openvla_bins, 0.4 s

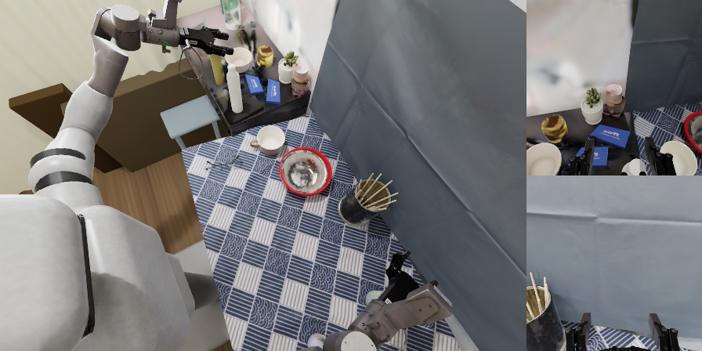R 352 215 561, 77 -40 49, 59 74 -32, 70. L -108 -390 731, 90 -7 44, 27 86 -42, 61. Camera 849, 0 -40 -92

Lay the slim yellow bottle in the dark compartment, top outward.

128 128 128 128 128 128 255 100 103 137 122 104 139 219
